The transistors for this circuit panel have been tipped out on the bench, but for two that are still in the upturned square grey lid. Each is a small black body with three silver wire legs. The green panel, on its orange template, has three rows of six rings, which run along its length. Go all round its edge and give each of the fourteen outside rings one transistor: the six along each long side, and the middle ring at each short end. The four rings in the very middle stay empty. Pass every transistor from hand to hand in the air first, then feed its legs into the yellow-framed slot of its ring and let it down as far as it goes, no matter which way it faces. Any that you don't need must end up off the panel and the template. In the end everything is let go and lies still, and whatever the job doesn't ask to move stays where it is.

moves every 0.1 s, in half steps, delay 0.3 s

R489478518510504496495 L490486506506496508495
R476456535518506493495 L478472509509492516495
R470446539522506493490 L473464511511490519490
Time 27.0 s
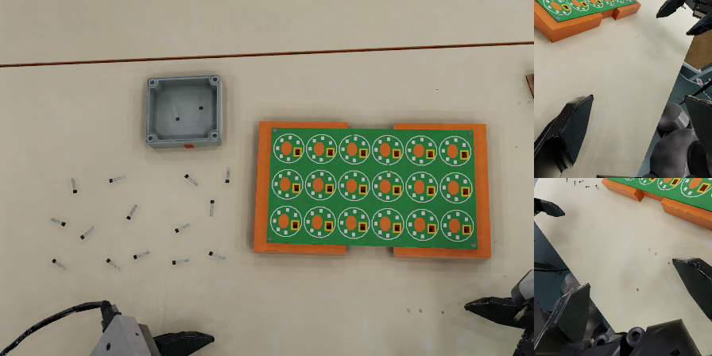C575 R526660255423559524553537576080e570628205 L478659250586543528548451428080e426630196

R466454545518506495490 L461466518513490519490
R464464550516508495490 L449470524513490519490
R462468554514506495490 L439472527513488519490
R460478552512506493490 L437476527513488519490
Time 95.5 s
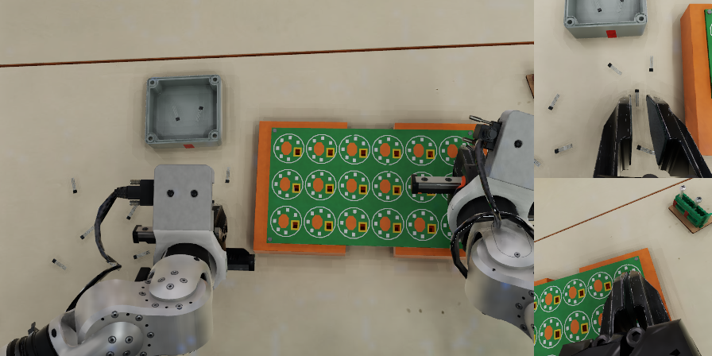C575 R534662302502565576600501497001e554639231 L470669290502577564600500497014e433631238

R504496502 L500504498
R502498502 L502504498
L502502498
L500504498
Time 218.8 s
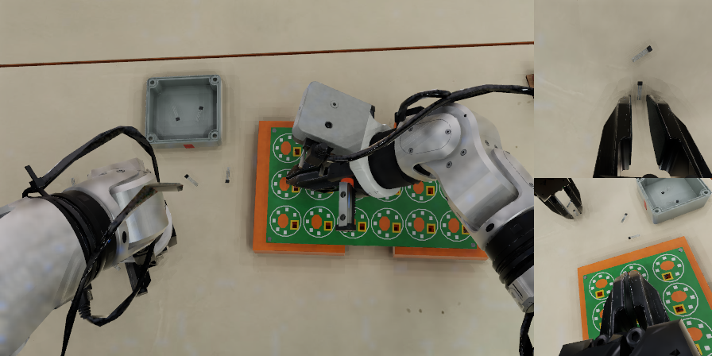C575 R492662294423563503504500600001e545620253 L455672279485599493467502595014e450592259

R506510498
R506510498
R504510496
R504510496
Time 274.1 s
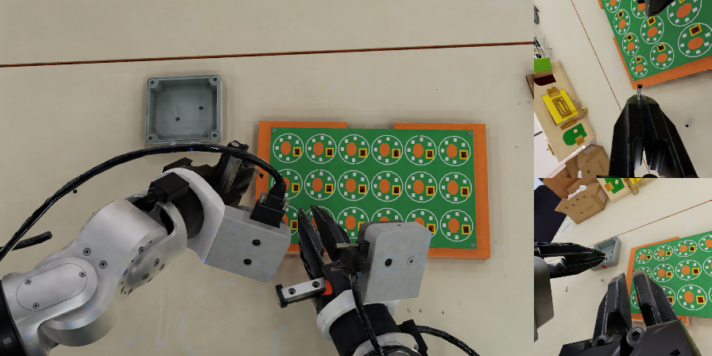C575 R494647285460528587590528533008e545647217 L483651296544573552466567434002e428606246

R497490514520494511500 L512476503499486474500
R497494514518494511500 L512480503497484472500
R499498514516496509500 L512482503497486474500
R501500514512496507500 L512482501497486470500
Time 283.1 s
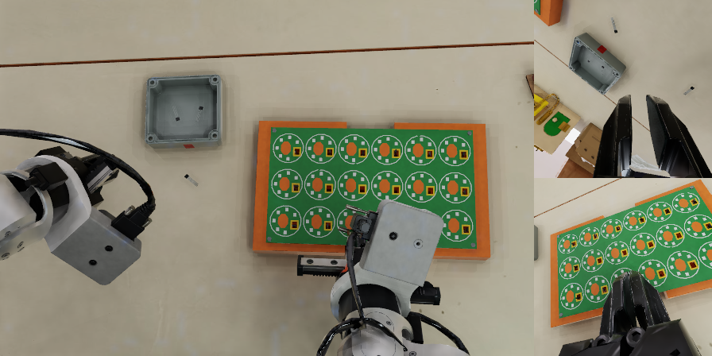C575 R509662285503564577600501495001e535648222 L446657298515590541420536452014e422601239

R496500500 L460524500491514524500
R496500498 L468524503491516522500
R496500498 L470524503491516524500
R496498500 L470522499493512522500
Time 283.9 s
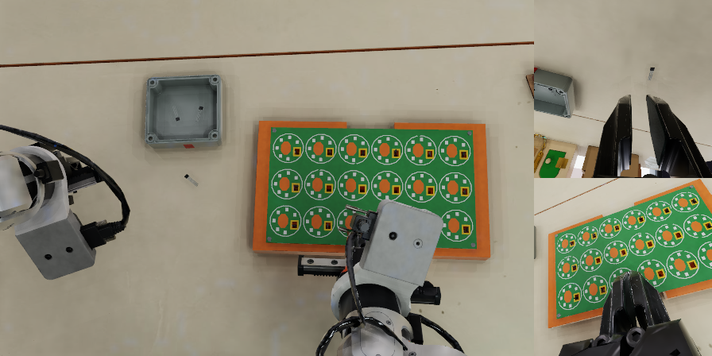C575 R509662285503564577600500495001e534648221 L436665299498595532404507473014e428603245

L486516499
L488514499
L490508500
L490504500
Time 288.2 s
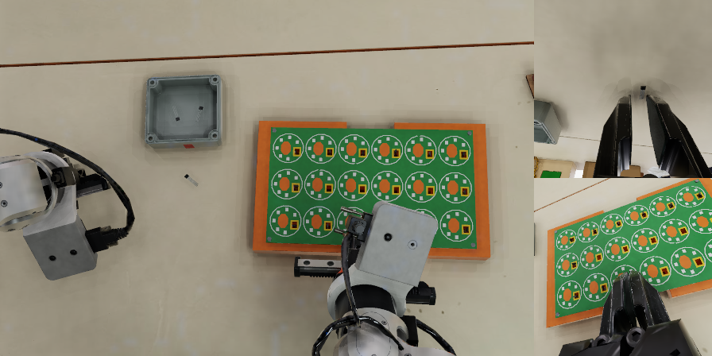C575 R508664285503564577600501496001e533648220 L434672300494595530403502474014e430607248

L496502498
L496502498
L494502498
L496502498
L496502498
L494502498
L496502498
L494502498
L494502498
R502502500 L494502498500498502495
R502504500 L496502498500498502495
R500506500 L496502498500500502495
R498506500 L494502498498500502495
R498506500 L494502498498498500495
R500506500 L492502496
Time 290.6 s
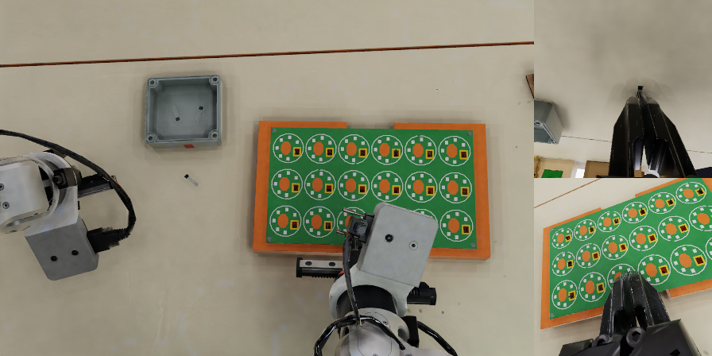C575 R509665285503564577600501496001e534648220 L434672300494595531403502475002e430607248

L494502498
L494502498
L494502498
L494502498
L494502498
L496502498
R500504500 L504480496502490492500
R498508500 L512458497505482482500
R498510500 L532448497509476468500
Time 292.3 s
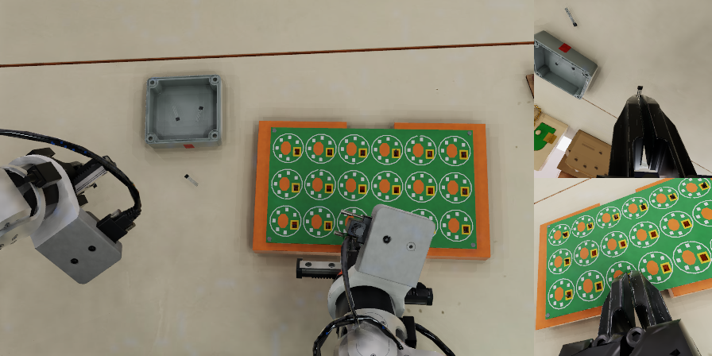C575 R508667285503564577600501496007e535648219 L444659297513591540421534448002e423602239

R494450500513486515500 L576462497506474458500
R484436499519478521500 L576464497506474458500
R478436497523476525500 L576464497504474458500
R470444499525476527500 L576468497502474458500
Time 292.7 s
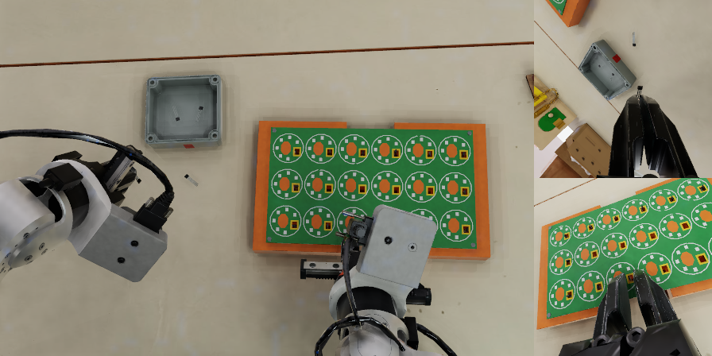C575 R508664285499562579600503499008e536648219 L457654296527585546441552438002e422602238

R466446498527476527500 L576470497502476458500
R464448502529478527500 L570472497500476458500e508532510
R464450504531478525500 L566474497500476458500e510536508
R476466505521488517500 L542474502501484470500
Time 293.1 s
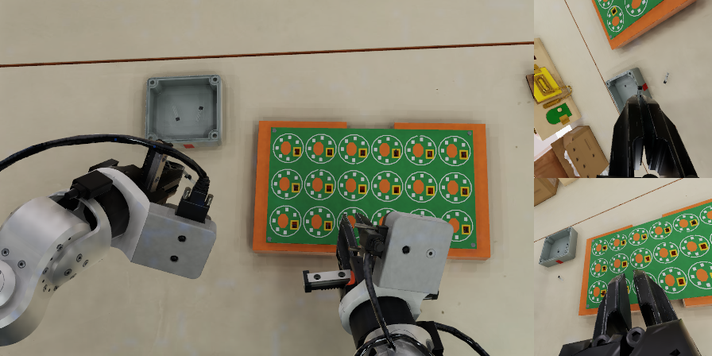C575 R503654284478549585597517515008e541648217 L470651296538577551465563431002e423605238

R478472507521488515500 L536472504503486472500
R478476507521488517500 L536478502501486470500
R482480507519490515500 L534482498501488472500
R484482509521490515500 L530482499501490474500
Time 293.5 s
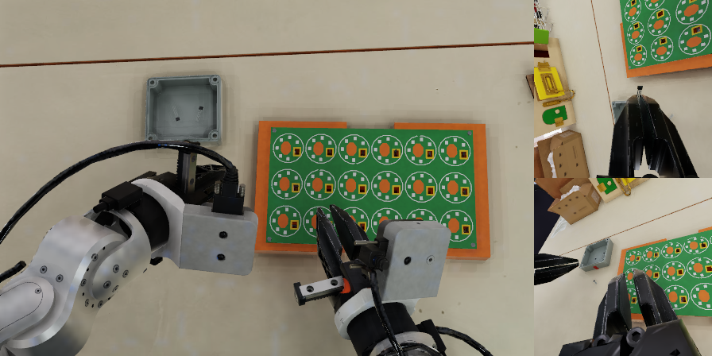C575 R498648285464533587592526529008e545647215 L478649295546570555486567427002e424610240

R483486511521490513500 L528482501499490474500
R485488511519492513500 L528484501499490474500
R492490510514496509500 L518484501501492480500
R494494510514496509500 L514484501501494480500
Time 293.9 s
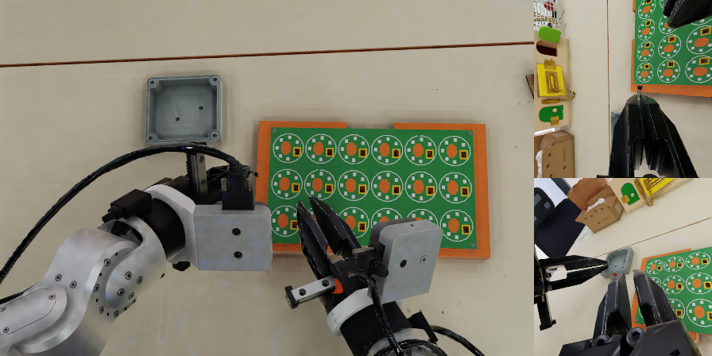C575 R495645286456520587588530538008e545647214 L483648294552564557501566425002e425613240

R491494512516494511500 L514484501501494480500
R493494512516494511500 L518484501501496478500
R495494512514496509500 L514486501503496482500
R496494510512498509500 L510486502503496484500
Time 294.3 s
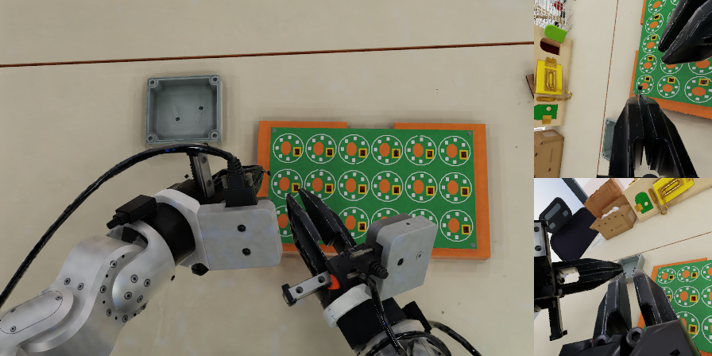C575 R492644288450508586584531545008e545647214 L486648294556558559514564424002e426616240

R498494508508498504500 L508486502503498488500
R502494506 L508486500502500492500
R502492504 L506488500
R504494504 L506488500
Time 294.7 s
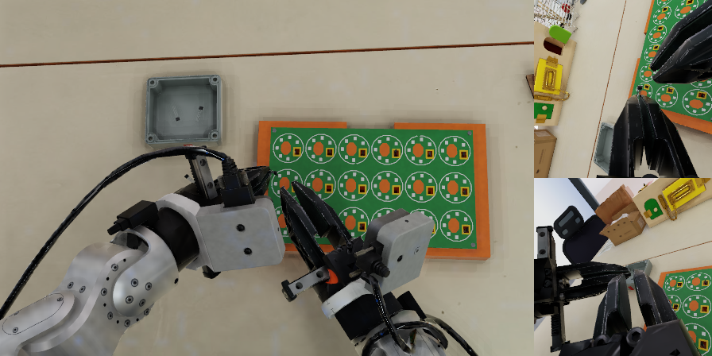C575 R491644289448501586581532549008e544647214 L487648294559554560521562424002e426618239

R504494502 L506488500
R504494502 L504488500
R504494504 L504488500
R504494504 L504488500
R504494504 L504488500
R504494502 L504490500
R504494502 L504492500
R502494502 L504496500
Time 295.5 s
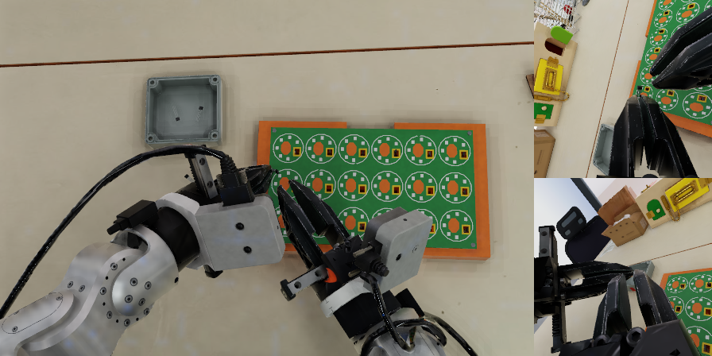C575 R491644289448500585581532550008e544647214 L487647294559553560522561424002e426618239

R502494502 L502496498
R502494502 L502496498
R504494502 L502496500
R504494502 L502496500
R502494502 L502496500
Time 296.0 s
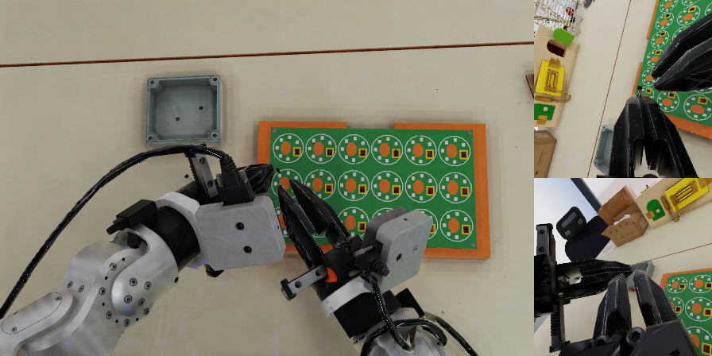C575 R491644289448500585581532550008e544647214 L487647294560553560522562424002e426618239

R502494502 L502496500
R502494502 L502496500
R502494502 L502496500
R502494502
R500494508 L502496502
R497492514 L502494502
R497496518500502502500 L502494502
R497500514 L500496502
R495504512 L500498500
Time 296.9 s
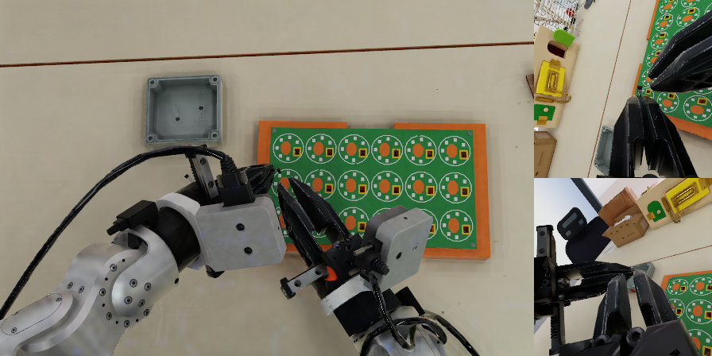C575 R491643290448499585581531550008e544647215 L488646294560552561522562425002e426618239

R495502512 L500502498
R498502508
R500504502
hold
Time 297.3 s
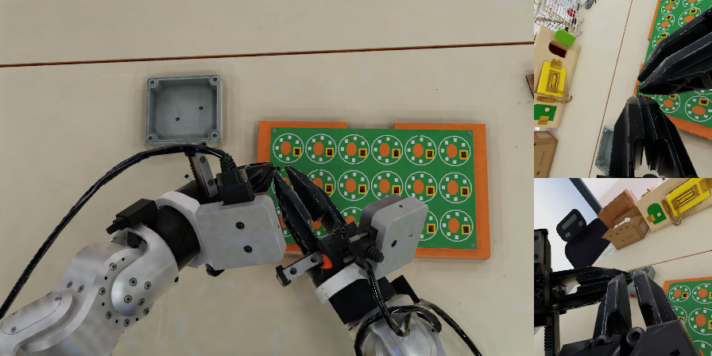C575 R490643292448499585581531550008e543648217 L488646294560552561522562425002e426618239

hold
hold
hold
R500500500500500502495
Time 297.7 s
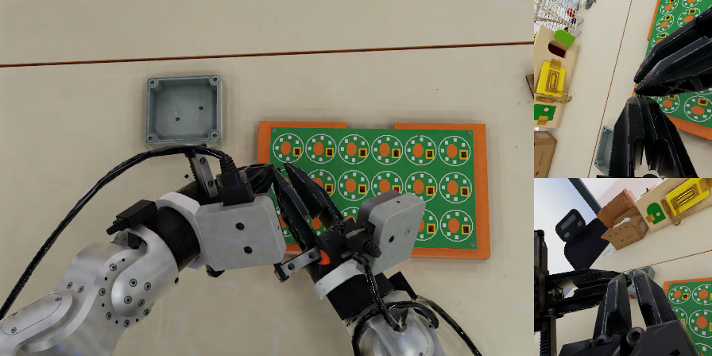C575 R490643293448499586581531549008e542648217 L488646294560552561522562425002e426618239

R500500500500500500495
hold
hold
hold
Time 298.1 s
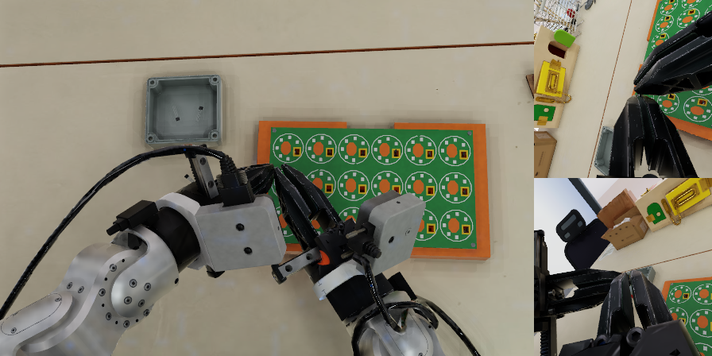C575 R489643293448499585581532549001e542648217 L488646294560552561522562425002e426618239

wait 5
L500500500500500500514
L500500500500500500513
L500498500500500500508
hold
hold
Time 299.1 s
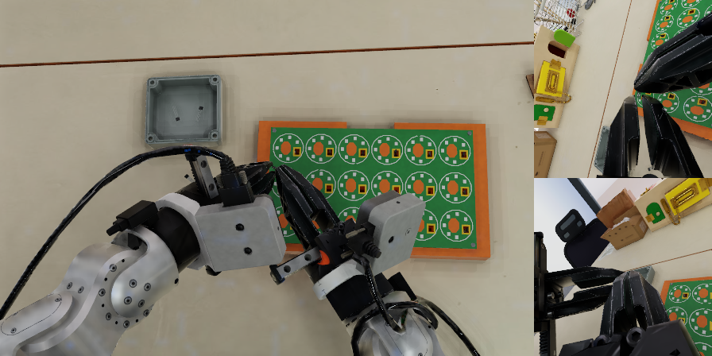C575 R490644293449500586581532549001e542648217 L488646294560552561522562425013e426618239

hold
R508502492488504493500 L492498498495504514500
R519504483477510485500 L484494493491508528500
R531508477469514481500 L476500491486512537500
R541514478467516478500 L472512491482514539500
R549520478467518478500 L468520497482514539500
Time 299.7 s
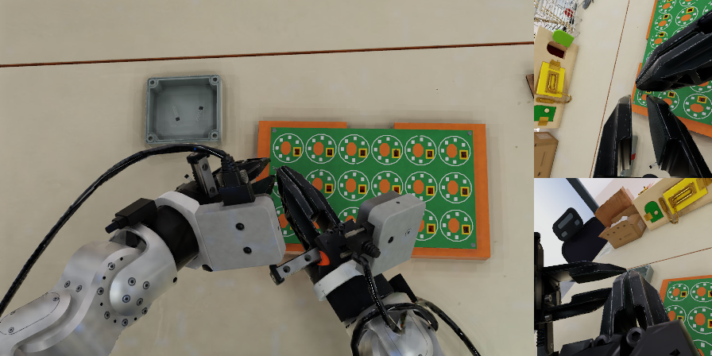C575 R491644292451506587584531545001e543647217 L487644294558557559516563424014e426616240

R555524480467520477500 L462524502484514539500
R559530483469520477500 L460528506482514539500
R561532483469520477500 L460530508482516539500
R559534487471520477500 L460534510482516537500
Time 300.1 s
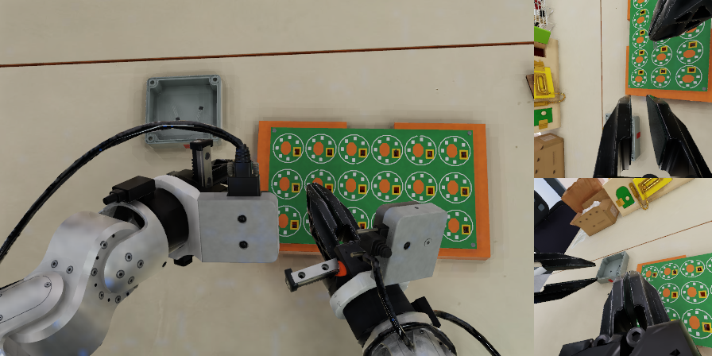C575 R499646288463529588592527530001e545647217 L482646293548574547494556417014e427609244

R557536489471522475500 L459536512482518535500
R550540490473522475500 L461540514480520535500
R544542490473524475500 L461542516480520535500
R534540494477522477500 L463544514480520535500
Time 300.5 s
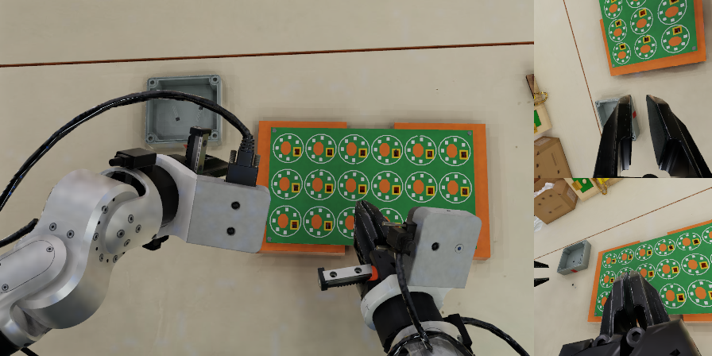C575 R510652286480549585598516513001e544647218 L476651294534588533473543414014e429606247

R524536495481518481500 L463544514478520533500
R516530497487512487500 L467542515479520531500
R508526498490506492500 L471538513481518527500
R502518498494502494500 L477530511487514521500
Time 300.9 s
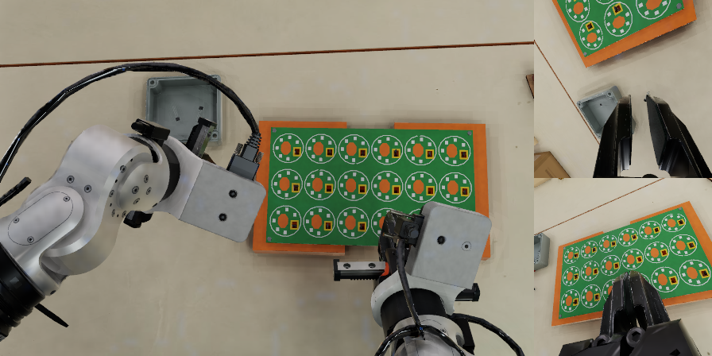C575 R516658285498561580600504499001e540648220 L471658296519597518453525415014e434606251

R500512500 L482522509489510518500
R500506500 L486518509489508514500
R500504500 L490514508491508512500
R500504500 L492508508496504508500
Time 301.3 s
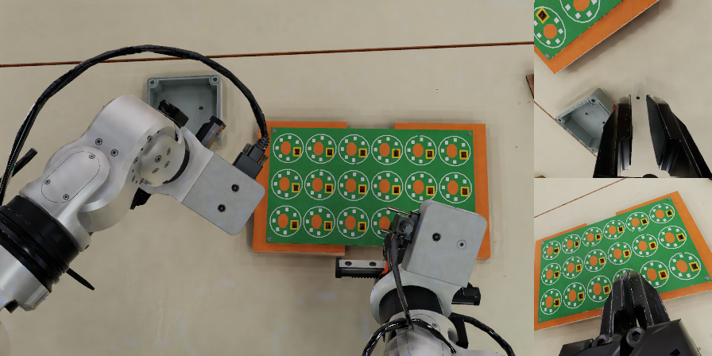C575 R517661284502564577600501497001e539648220 L468664297508599507443510418014e440608255

R500504500 L492506508498502506500
R500504500 L496508506
L496512506
L496510506500500502500
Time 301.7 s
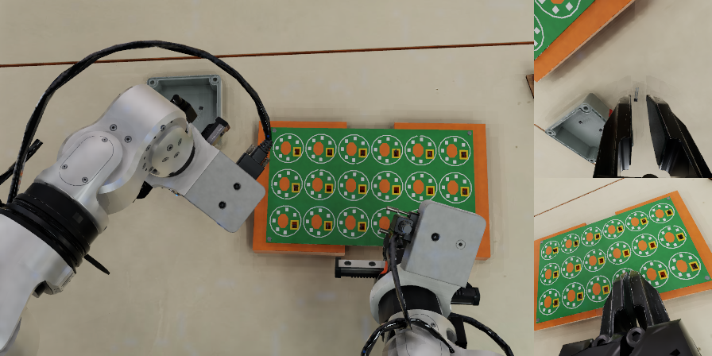C575 R517661284503564577600500496001e539648220 L466667297503600501439503421014e444609257

L498506504
L498502502
hold
hold
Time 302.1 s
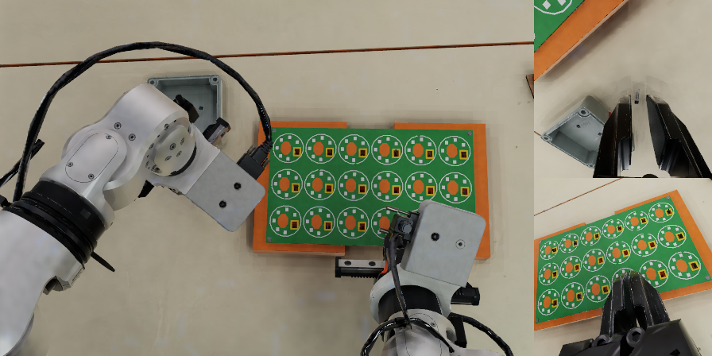C575 R517661284503564577600500496001e539648220 L466669298502600501438502421014e445610257

L498500504
L498500504
hold
hold
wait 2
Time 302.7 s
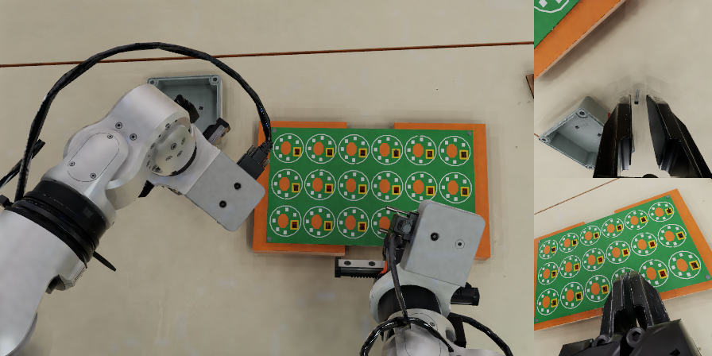C575 R517662284503564577600500496001e539648220 L466669298501600501438501421014e446610257

hold
hold
hold
hold
hold
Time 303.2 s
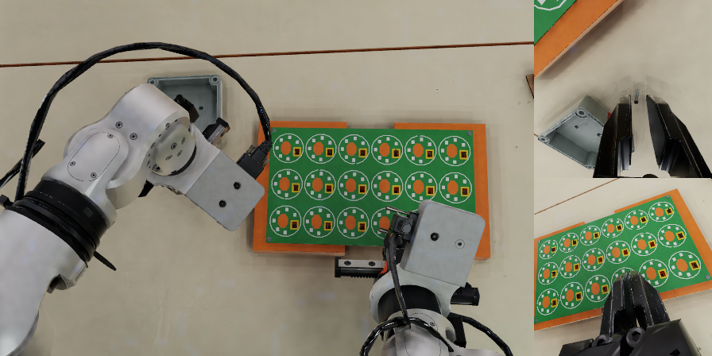C575 R517662284503564577600500496001e539648220 L466670298501600501438501421014e446610257

R500504502 L500504500500508500500
R498508502 L500510500500518502500
R498508502 L498512500500518502500
R500508500 L496514498500510502500
R502508498 L494514498
R502506498 L496512496
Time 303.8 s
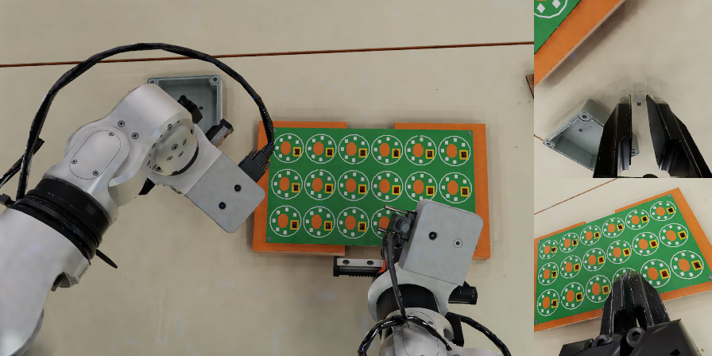C575 R516662285503564577600501496001e539648220 L467670298501600501433501426014e447611258

R502504498 L496508496
L496506496
L496506496
L496506498
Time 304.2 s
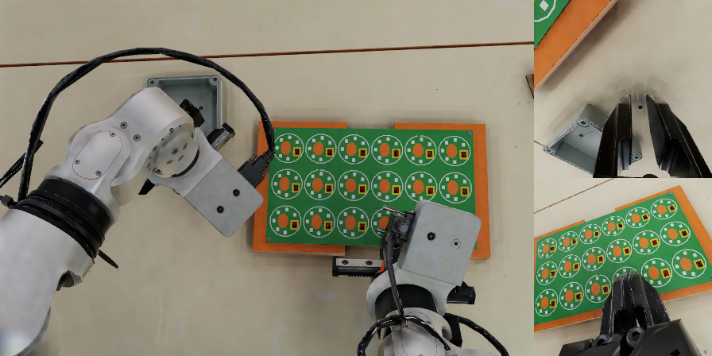C575 R516663285503564577600501496001e540648219 L466672298501600502432502427014e447611258

L496504498
L498502498
L498502498
L498502498
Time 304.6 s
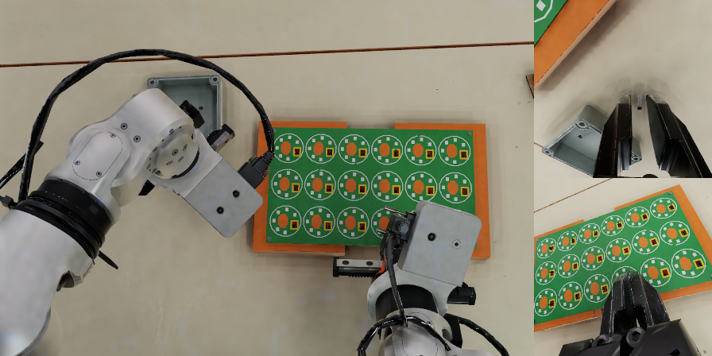C575 R517663285503564577600500496001e540648219 L466672298501600501432502427014e447611258

L496502498
L498502498
L496502498
L496502498
L496502498
L496502498
L496502498
R500502500 L496504498
R500504500 L496506498
R500506500 L496506498
R500508500 L498504498
R500506500
R500506500
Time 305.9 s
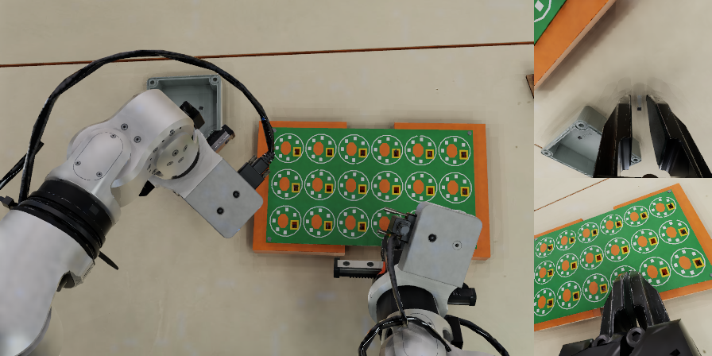C575 R517664285503564577600500496001e540648219 L466672298501600501432502427014e447611258

hold
hold
hold
hold
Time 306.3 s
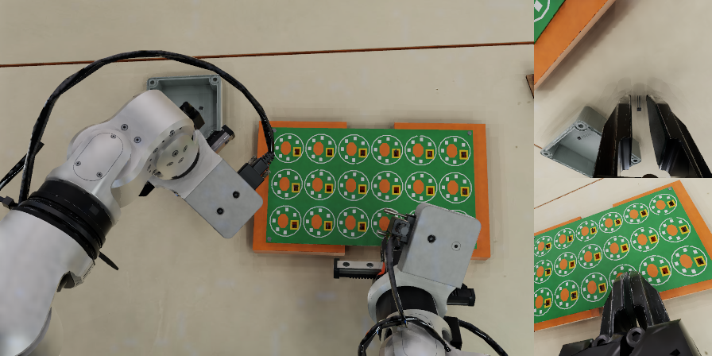C575 R517665285503564577600500496001e541648218 L466672298501600501432502427014e447612258

R500506500 L498502500500500500495
R500510500 L498502500500500500495
R500510500 L500502500500500500495
R500508502 L500502500500498500495
R500506502 L500502500500500500495
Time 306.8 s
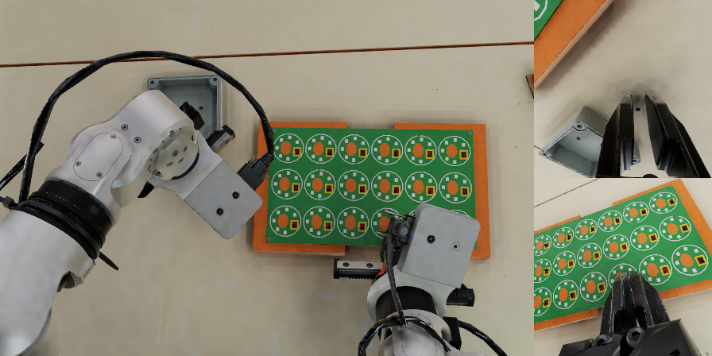C575 R517666284503564577600500496001e541648218 L466672298500600501432501427009e447612258

hold
R500502500500500500508
R500500500500500500508
R500500500500500500506 L502502500500498498505
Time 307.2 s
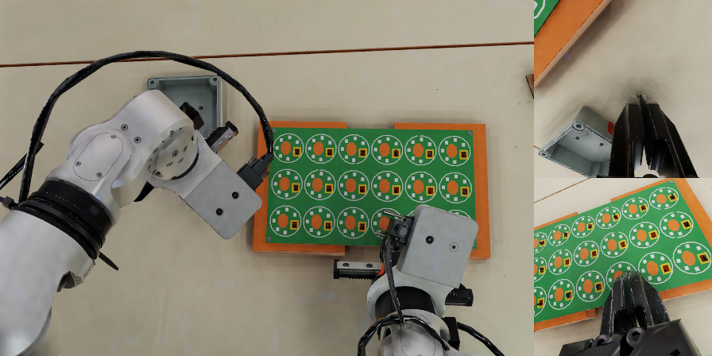C575 R517667285503564577600500496001e541648218 L466672298500600501432501427002e447612258

hold
hold
hold
hold
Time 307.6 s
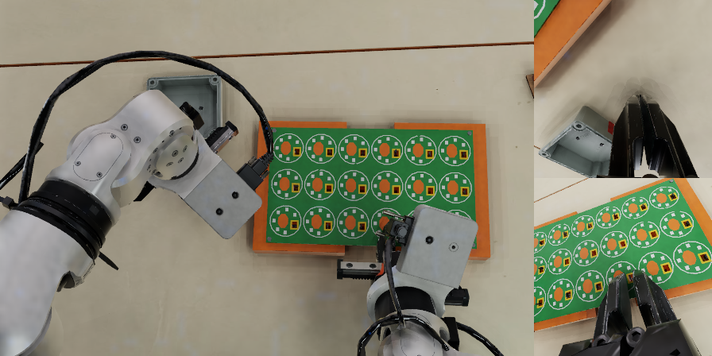C575 R517667285503564577600500496008e542648218 L466672298500600501432501427002e446611257

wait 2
R496472502502488506500 L504478498504510496500
R490446504501476512500 L506456496510520492500
R480434505501466520500 L512446493514532491500
R476440503499462524500 L524446497519540489500
R476450503495462526500 L528450495521542489500
R472454503493462530500 L528452493522542491500
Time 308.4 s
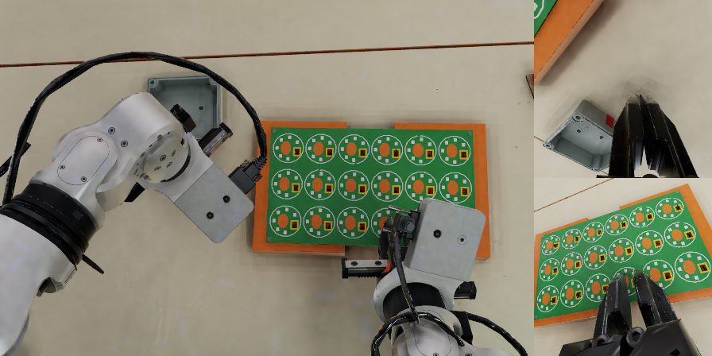C575 R516662285494564577600505504008e543647220 L465669297503600504428505431002e443609256

R472462503489464532500e542468538 L530452493524540491500
R474466503485466531500e546462536 L534452492524540491500
R470468505481466531500 L534454492526540493500
R464468502479466531500 L534456492526540493500
